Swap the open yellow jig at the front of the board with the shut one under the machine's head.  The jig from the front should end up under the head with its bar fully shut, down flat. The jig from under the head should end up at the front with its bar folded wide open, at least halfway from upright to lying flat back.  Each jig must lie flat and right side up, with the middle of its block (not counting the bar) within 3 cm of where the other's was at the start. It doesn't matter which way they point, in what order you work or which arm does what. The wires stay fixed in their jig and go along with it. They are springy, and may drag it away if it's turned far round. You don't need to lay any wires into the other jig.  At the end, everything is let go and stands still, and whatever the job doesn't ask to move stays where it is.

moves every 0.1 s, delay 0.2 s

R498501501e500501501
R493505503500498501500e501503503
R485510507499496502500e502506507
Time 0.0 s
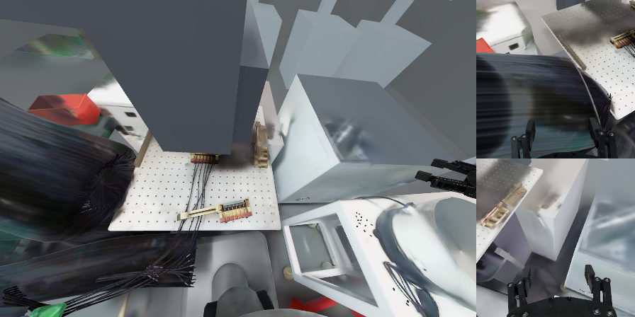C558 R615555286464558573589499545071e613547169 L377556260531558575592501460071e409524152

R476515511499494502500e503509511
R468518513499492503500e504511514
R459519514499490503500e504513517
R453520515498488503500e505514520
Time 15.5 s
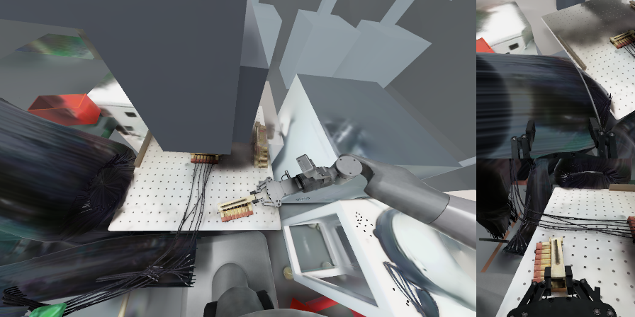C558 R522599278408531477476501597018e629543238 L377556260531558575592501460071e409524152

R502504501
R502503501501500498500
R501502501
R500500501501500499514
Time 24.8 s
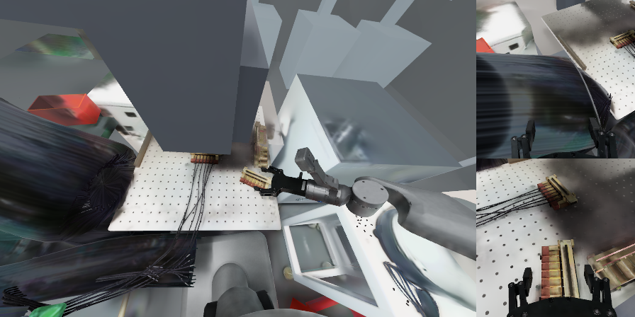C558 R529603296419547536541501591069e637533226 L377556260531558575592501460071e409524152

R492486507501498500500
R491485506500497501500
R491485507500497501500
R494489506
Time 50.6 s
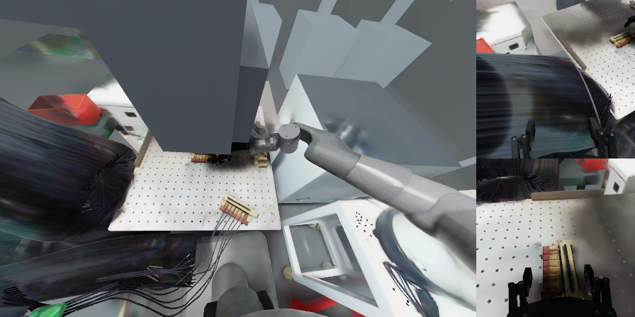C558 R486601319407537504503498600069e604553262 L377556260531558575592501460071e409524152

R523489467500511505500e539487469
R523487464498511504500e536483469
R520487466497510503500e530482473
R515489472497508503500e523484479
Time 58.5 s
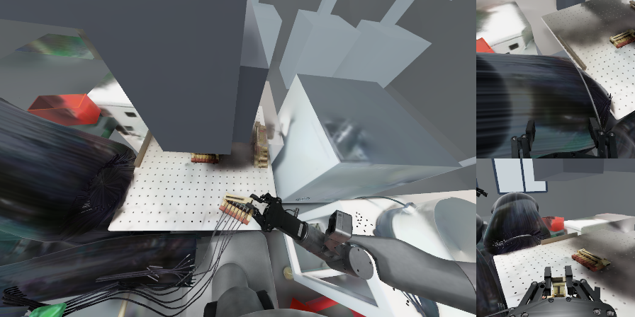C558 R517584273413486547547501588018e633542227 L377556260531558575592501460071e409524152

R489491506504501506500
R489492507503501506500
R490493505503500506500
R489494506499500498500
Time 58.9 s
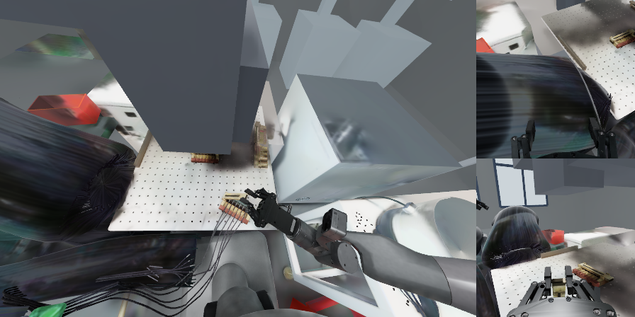C558 R512581275415476546548500588018e630548228 L377556260531558575592501460071e409524152

R488495506495500491500
R491494504495499491500
R491495504495499491500
R489495505495500489500
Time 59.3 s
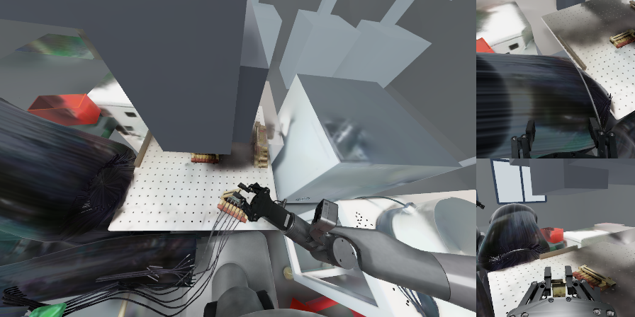C558 R508579278414482547548501588018e630548229 L377556260531558575592501460071e409524152

R490496505496500491500
R490497505495500491500
R488497506494500489500
R490497505495499490500
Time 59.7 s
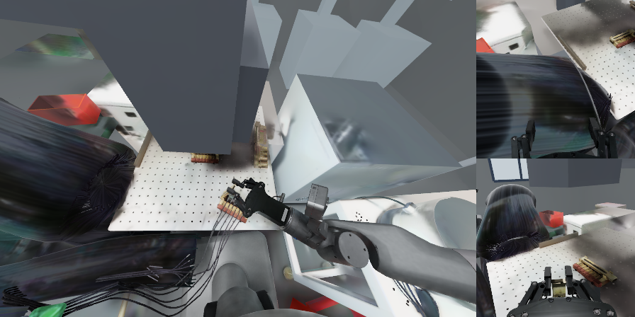C558 R504578280412498548548501588018e632543231 L377556260531558575592501460071e409524152

R496498503498499496517
R499499501500500499517
R500500501500500500511
hold
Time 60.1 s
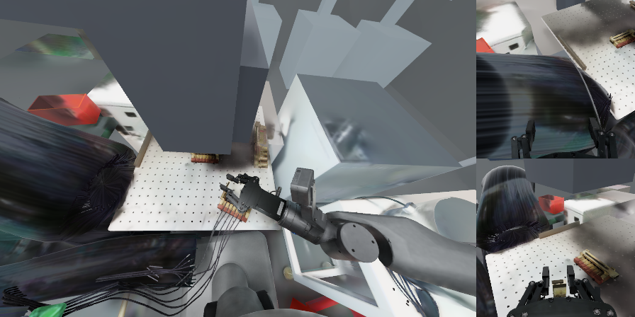C558 R500577282412510547547501588028e632542233 L377556260531558575592501460071e409524152

hold
hold
hold
R496503502500500500515
R491506505500500500515
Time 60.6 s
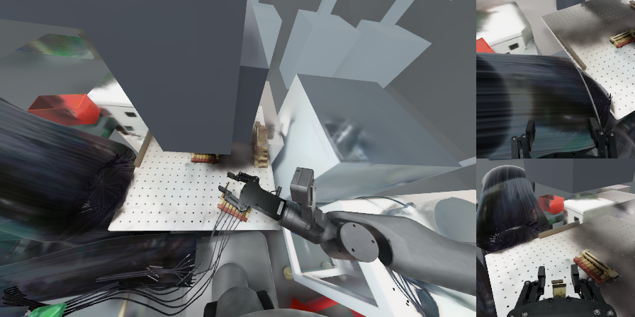C558 R500577282412510547547501588034e631542233 L377556260531558575592501460071e409524152

R488507506500500500509
R488507506
R488507505
R489508505
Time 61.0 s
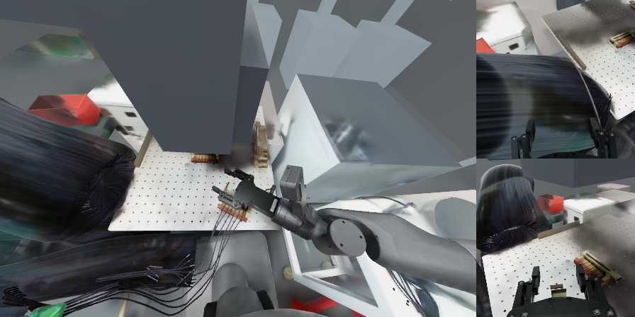C558 R497579284412510547547501588048e629546234 L377556260531558575592501460071e409524152

R491506504
R490506504
R488506504
R487506505
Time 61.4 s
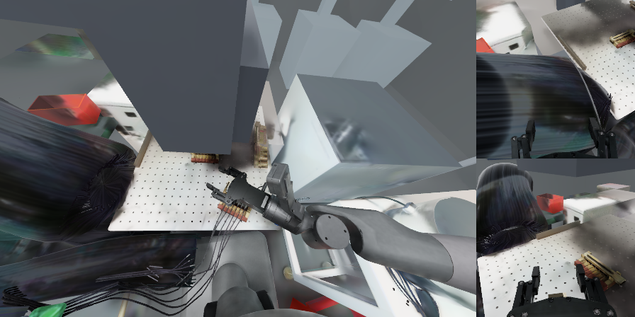C558 R493582286413510547548501588048e625551236 L377556260531558575592501460071e409524152

R487506505
R488507505
R489506504
R489506504
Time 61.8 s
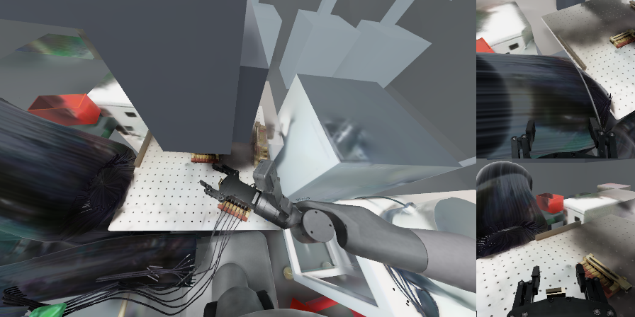C558 R488584289413510547548501588048e621555238 L377556260531558575592501460071e409524152

R489507504
R488509504
R488509504
R488508504
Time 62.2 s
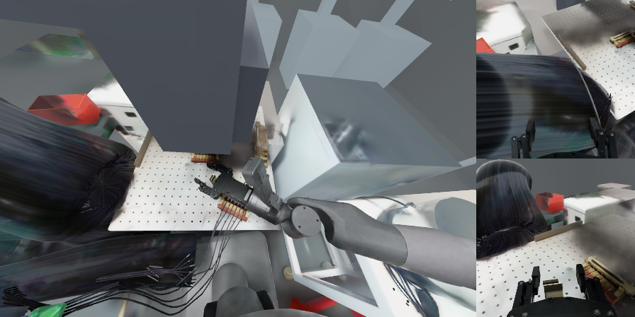C558 R484587291413510547548501588048e617558240 L377556260531558575592501460071e409524152

R488508504
R492505502
R501499497500500500522
R507494494500500500522
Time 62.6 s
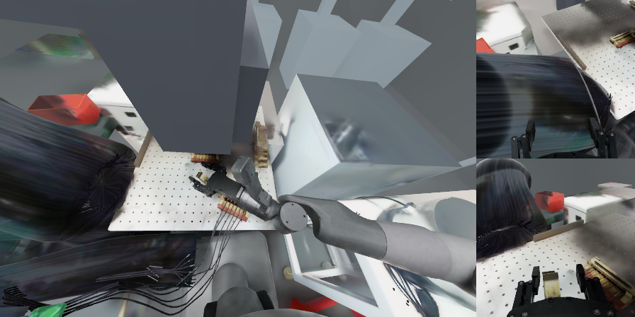C558 R480590294413510547548501588048e614561242 L377556260531558575592501460071e409524152

R510492493500500499514
R511492493
R511492494
R510493494
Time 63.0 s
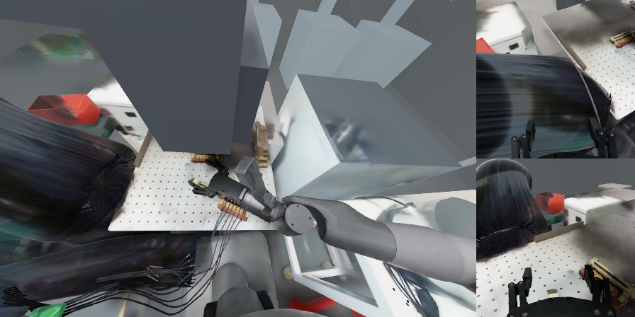C558 R482587292412510547548500588069e616560241 L377556260531558575592501460071e409524152

R510493494
R508495495
R508495495
R509493494
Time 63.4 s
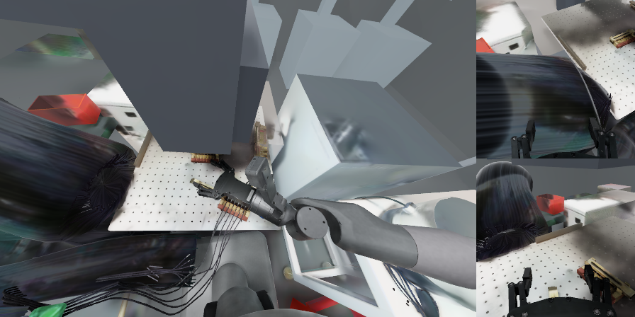C558 R486583290412510547548500588070e620556239 L377556260531558575592501460071e409524152

R510492494
R511492494
R511492494
R510492493
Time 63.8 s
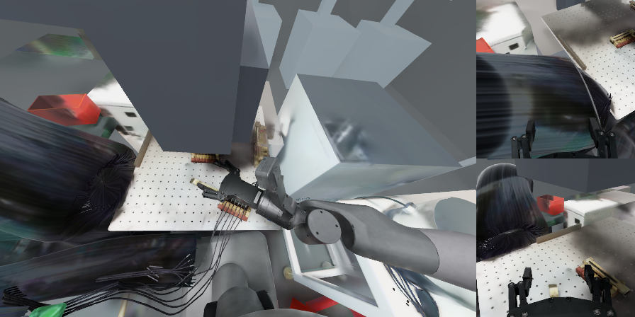C558 R490580288412510547548500588070e623552238 L377556260531558575592501460071e409524152

R510491493
R508494495
R504498498
hold
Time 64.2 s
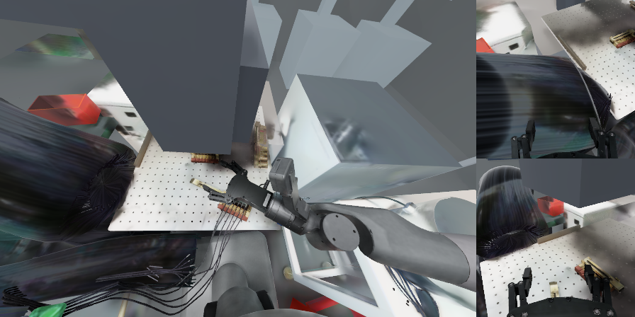C558 R494576286412510547548500588070e627548236 L377556260531558575592501460071e409524152

hold
hold
hold
hold
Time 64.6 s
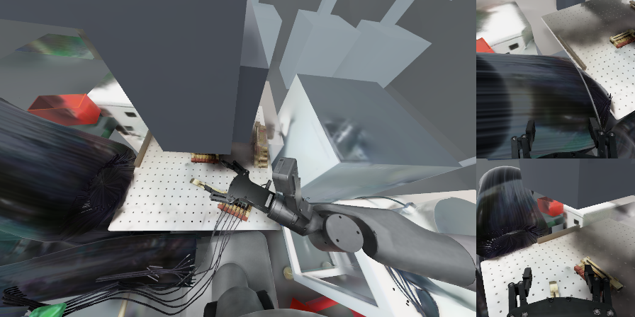C558 R494576285413510547548500588070e628547236 L377556260531558575592501460071e409524152

hold
hold
hold
hold
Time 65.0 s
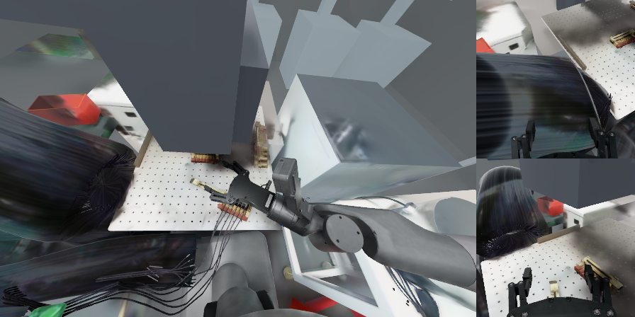C558 R494576285413510547548500588070e628547236 L377556260531558575592501460071e409524152

hold
hold
hold
hold
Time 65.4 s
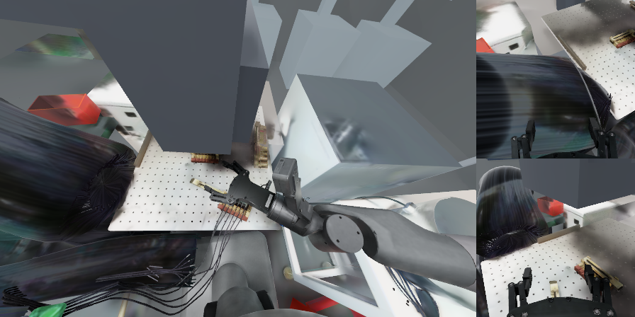C558 R494576285413510547548500588070e628547236 L377556260531558575592501460071e409524152

hold
hold
hold
hold
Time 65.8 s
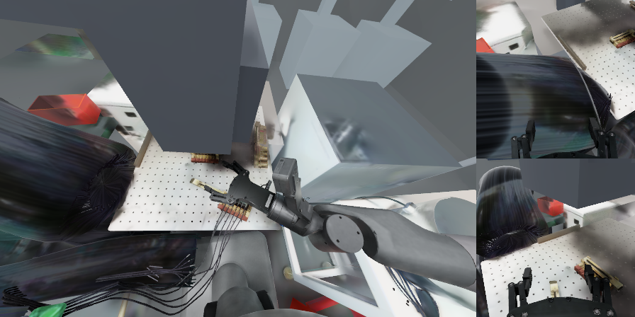C558 R494576285413510547548500588070e628547236 L377556260531558575592501460071e409524152

done
